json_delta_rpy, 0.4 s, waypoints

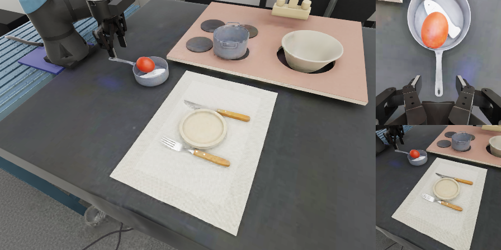R 259 1 94, 0 0 -100, 11 -99 0, 56. Camera 736 -456 466, -29 54 -79, 91 41 -5

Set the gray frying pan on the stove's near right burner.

{"arm": {"position": {"x": -1.7, "y": -0.3, "z": -45.2}, "rotation": {"roll": -0.1, "pitch": -0.1, "yaw": 0.0}, "grip": 0.42}}
